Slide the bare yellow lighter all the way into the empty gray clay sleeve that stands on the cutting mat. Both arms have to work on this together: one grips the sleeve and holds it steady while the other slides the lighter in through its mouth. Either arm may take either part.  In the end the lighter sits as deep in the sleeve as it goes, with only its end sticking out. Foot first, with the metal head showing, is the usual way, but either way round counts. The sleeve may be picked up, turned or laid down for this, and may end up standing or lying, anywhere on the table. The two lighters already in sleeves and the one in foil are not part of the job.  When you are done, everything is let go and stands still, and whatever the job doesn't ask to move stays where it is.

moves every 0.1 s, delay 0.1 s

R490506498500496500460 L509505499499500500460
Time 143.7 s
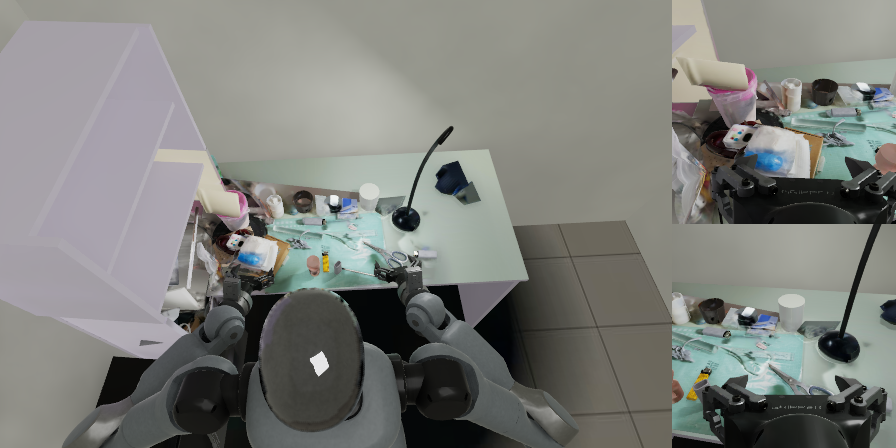C560 R538793384483557580598502519103e613757257 L432790377508558581599502488102e365750248

R481512497500492500460 L518511499497500500460
R475518495500489499467e515485521 L526516498495500500460e506518525
R472520495500488499486e516485526 L528517499495500500478e505517530
R475519495500489499500 L525515499496501500489
R476518496500489499500 L527517498496501500500
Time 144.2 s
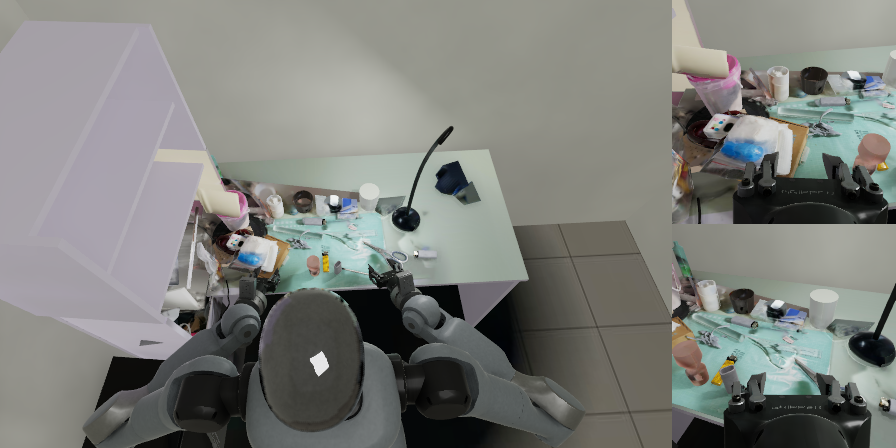C560 R525800382469556577593501537061e617753265 L444797376508563577599502488051e369759258

R474520495500488499500 L529519498495500500500e516522524
R477518496500490500500e503499519 L528518498495500500500e511515528
R478517498500490500500e503497521 L527516500496501500500
R479517499500488499500 L531519499495501500500
R483515499500489499500 L527518498496500500500
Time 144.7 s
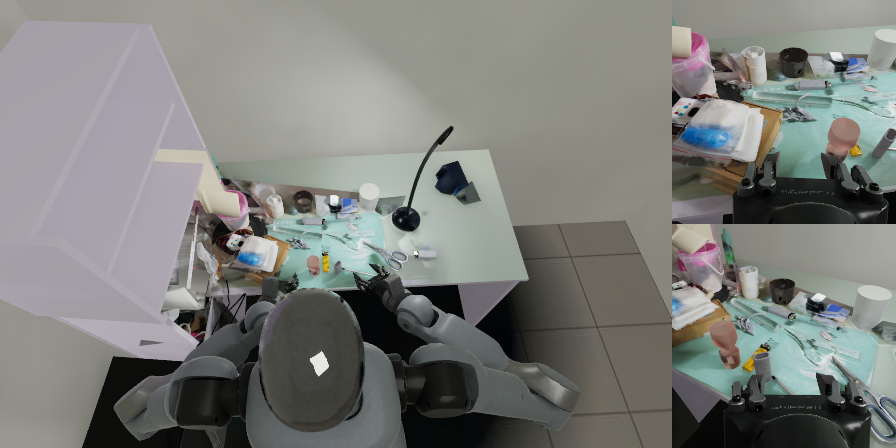C560 R512809380454557568583500556061e617754272 L458806375508569572599501488050e378769268

R484516503500492499500 L524516498496500500500e508506526
R484517505500495500500 L519514499496500501500e502500530
R485516504500496500500 L515510501
R488513503500496500500e496504513 L514510499498500500500
R492509503e499501513 L510508499e499497518
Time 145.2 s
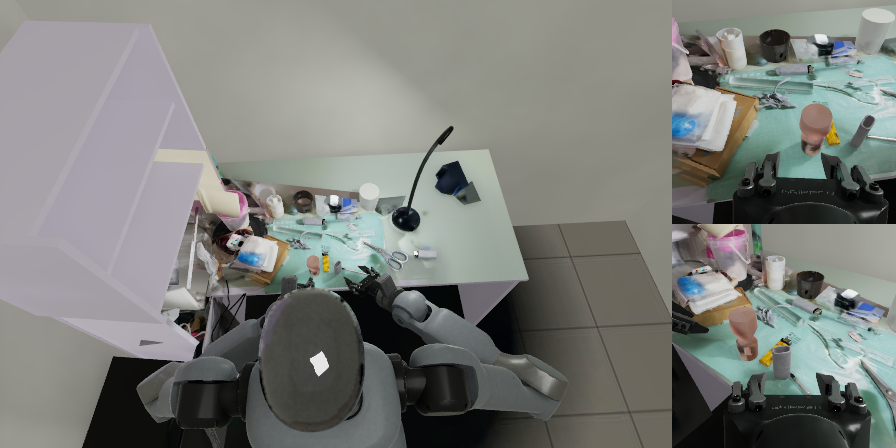C560 R504816381448557564577500564061e615758277 L468811374508573568599501488050e384774277

R495508504500498500500 L507505500498500500500e493492523
R496507504500498500500 L504504500
R497506504500498500500 L504504500
R497506504500498500500 L505505499e497495514
R497506504500498500500 L505504500499500500500e496493519
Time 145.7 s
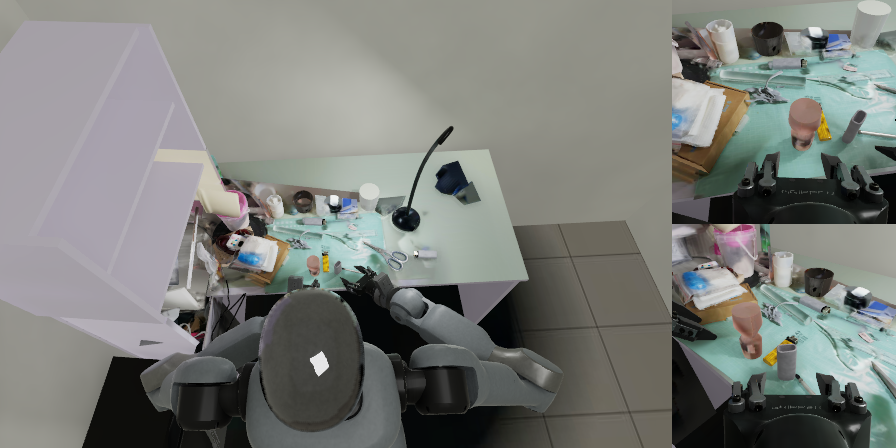C560 R502820382445557561574500567061e614759281 L472813374509574567599500487050e384773283

R496506504500498500500 L503504501
R497504504e500499509 L502503500
R499501502e501497507 L502502500
Le498496508
Le497496508
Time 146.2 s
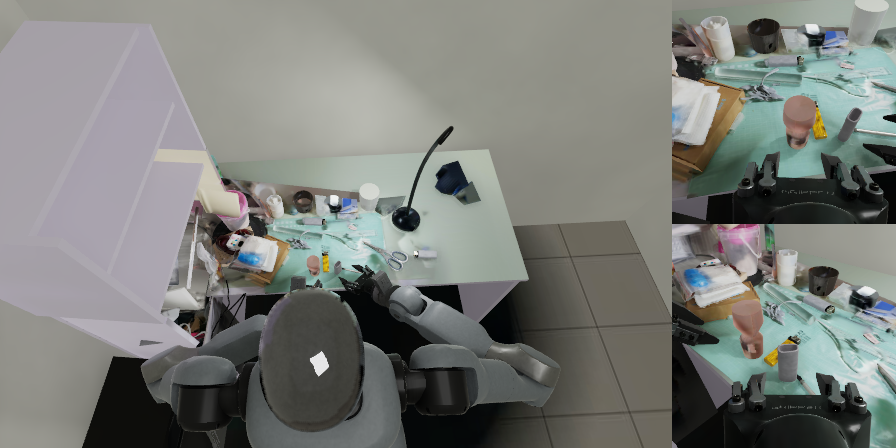C560 R501821383444557560573500568061e613759284 L474814374509575566599499487050e384772288

L498501500
L498502499
L498502500
hold
hold
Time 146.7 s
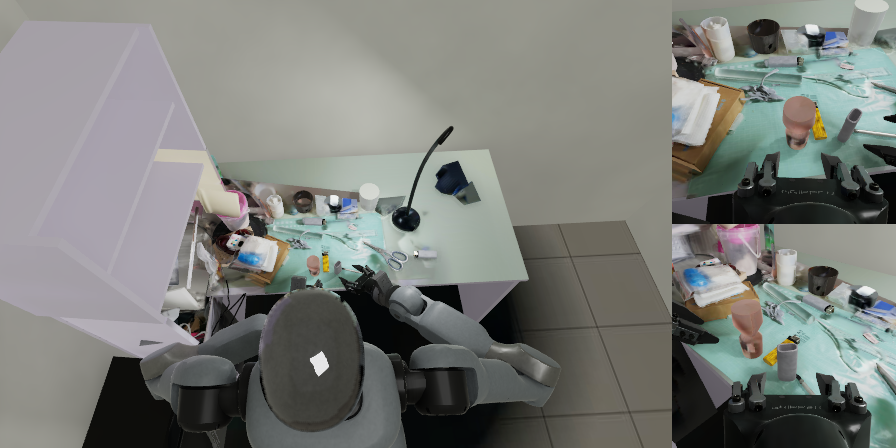C560 R501821383444557560573500568061e613760284 L473815374508575566599500487050e383771289

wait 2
R494505505500500500484
R489509509500500500484
R487510509500500500489
R489508508
R491506506
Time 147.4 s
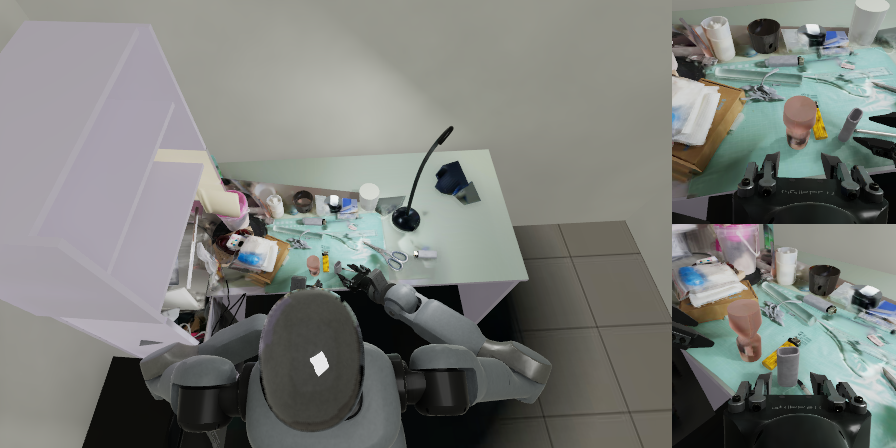C560 R497825387444557561573500568046e609763286 L473815374508575566599500487050e383771289

R493505505
R494505503500501500500
R494504503
R494504503e497501509
R495505504e498499511
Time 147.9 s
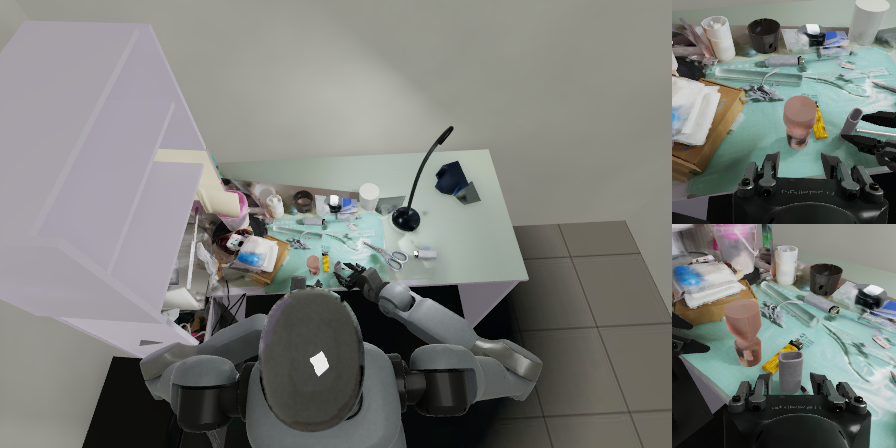C560 R494827389445556561574500567046e606766288 L473815374508575566599500487050e383771289

R496504504
R497503502
R498500501
hold
hold
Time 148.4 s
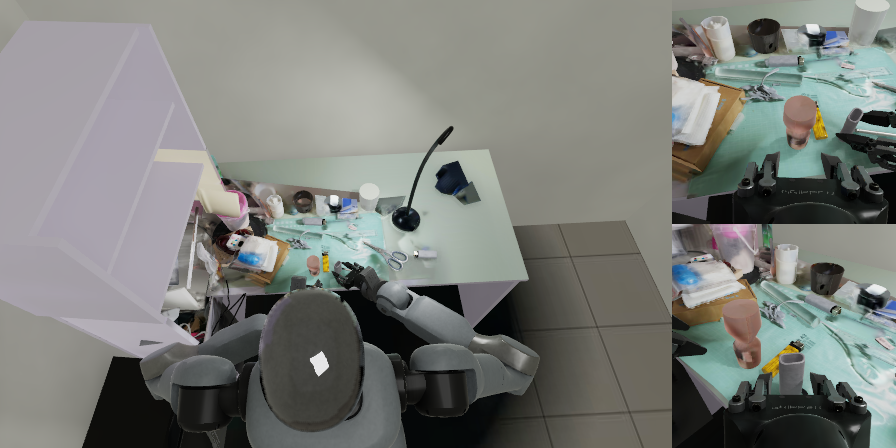C560 R493828390445557561574499567046e606766291 L473815374508575566599500487050e383771289

R500500500500500500460 L500500500499500500479
R500500500500500500460 L500500500499500500479
R499500500500500500466 L499498501500500501485
R499500500500500500472 L499498501
R500500500500500500472
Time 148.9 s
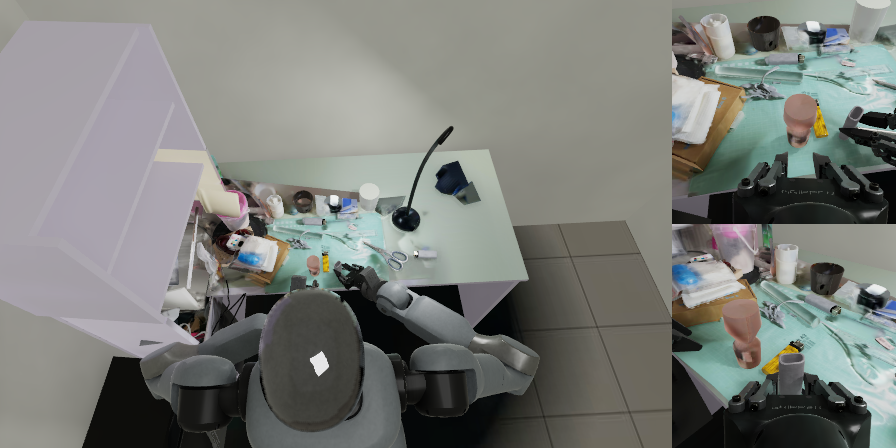C560 R493828390445557561574499567029e606766291 L473815374508575565599501487029e383771290

R500500500500500500472
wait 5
R499492505
R499483510
R498482515508498498490
R498488516515495496490 Le494492509
R499498514515494496490 Le493491511
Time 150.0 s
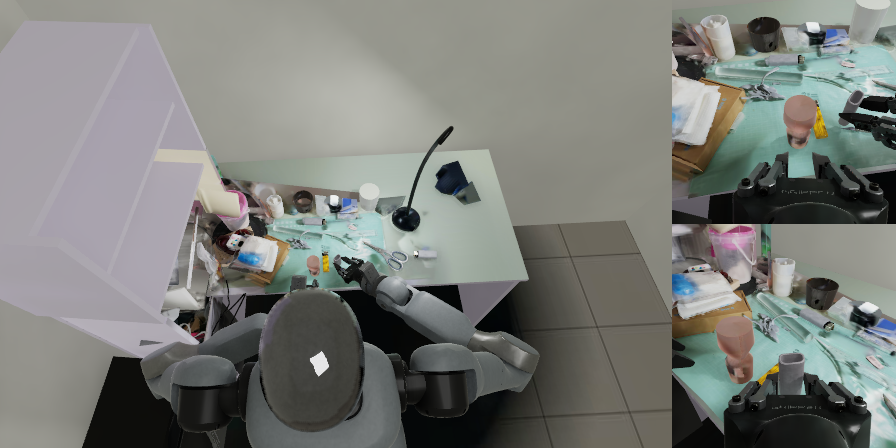C560 R492822395444551565571489569029e605765293 L474814374508575565599500487029e383771290

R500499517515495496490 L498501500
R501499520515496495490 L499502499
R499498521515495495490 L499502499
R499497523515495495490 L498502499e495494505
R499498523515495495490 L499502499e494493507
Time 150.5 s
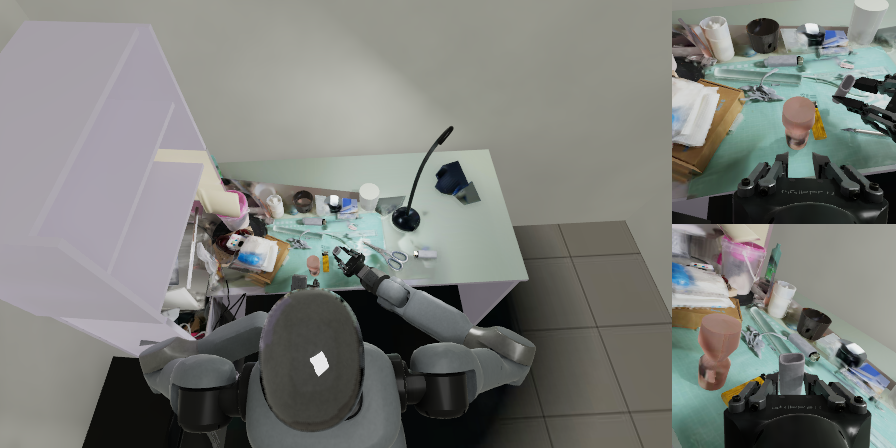C560 R492819406442536573563463569029e604765297 L474815374508575565599500487029e383770294

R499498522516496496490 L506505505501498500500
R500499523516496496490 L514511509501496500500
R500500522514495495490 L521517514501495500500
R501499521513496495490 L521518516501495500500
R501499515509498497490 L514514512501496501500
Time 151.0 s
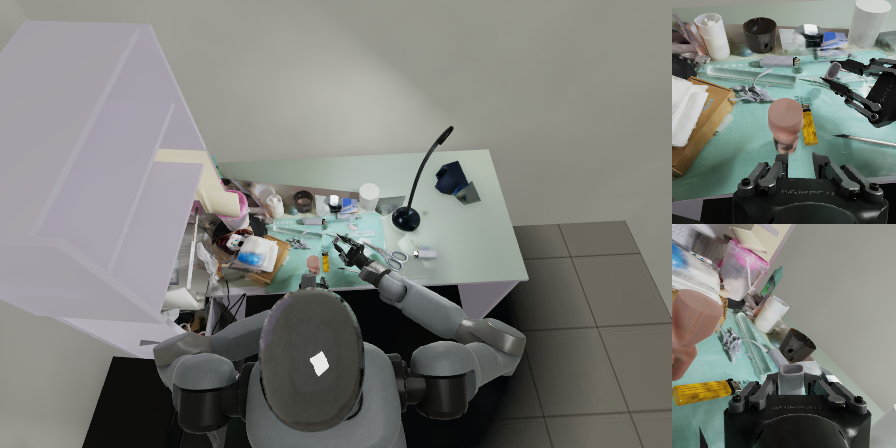C560 R491817416437520575553440560022e600767303 L481819379505574567600500493029e390773298

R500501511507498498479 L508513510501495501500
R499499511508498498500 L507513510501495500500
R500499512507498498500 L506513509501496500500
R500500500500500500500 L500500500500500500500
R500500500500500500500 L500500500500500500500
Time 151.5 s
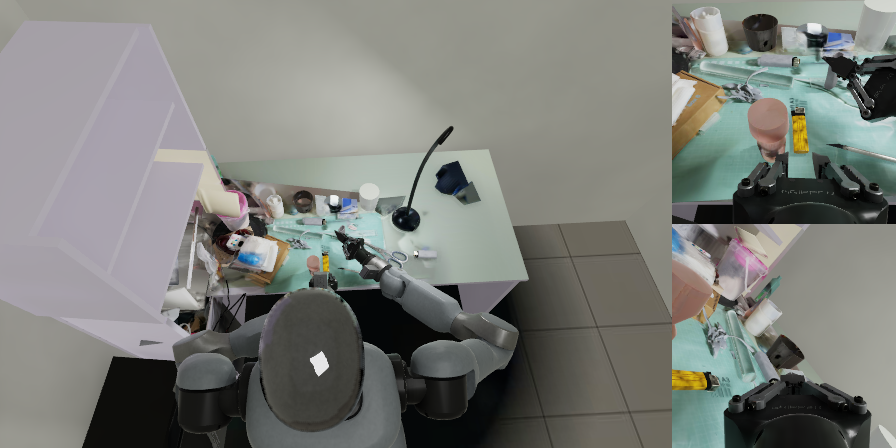C560 R491817421436514575550433555000e598767306 L484824383500573569600500500029e399777300

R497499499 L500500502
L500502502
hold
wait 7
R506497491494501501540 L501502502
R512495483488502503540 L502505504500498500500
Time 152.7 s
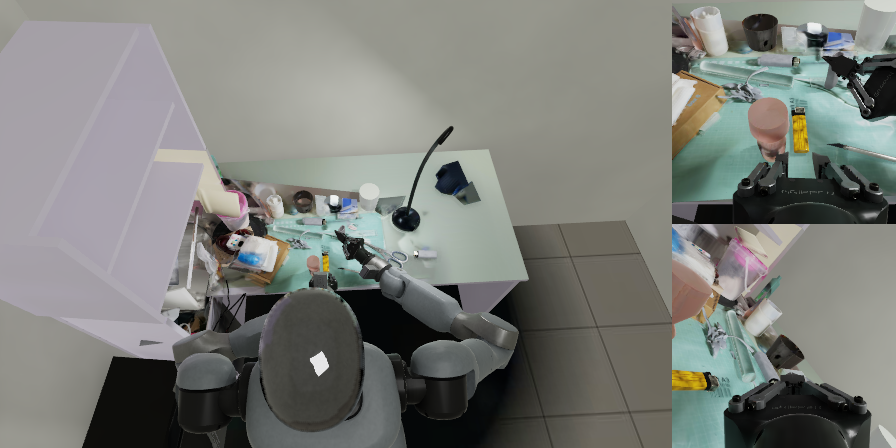C560 R491817420436515575550433556004e598767306 L484824383500573569600500500029e399777300

R515494481486503504540 L501506505501497500500
R515495484485503504533 L500506505501497501500e511508493
R512497491484502504521 L500508504e512509491
R511498497485502503511 L502508504500498500500
R510499502485503503500 L499507505500497500500
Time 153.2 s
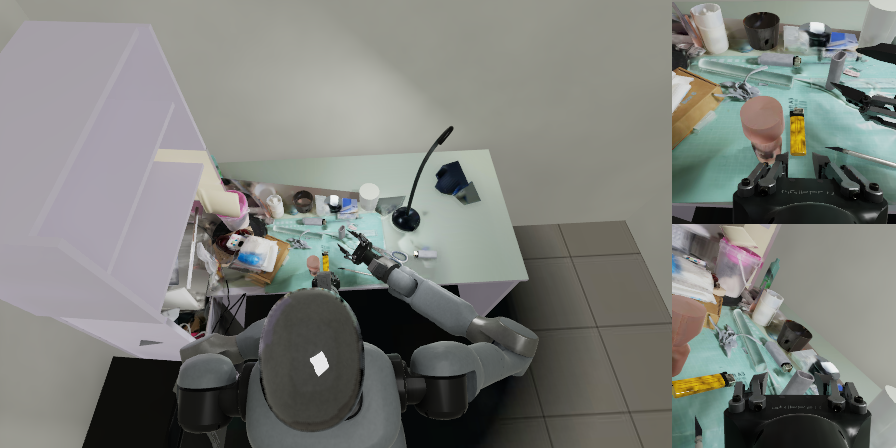C560 R499816414438533571557457570060e607761302 L485827386497571570600500504029e403780298

R511499504485503503500 L501506504
R511499505485503503500 L500503502
R511500506485503504500 Le507506490
R509500507486503504500 Le508507488
R510503507486503503500 L500502499
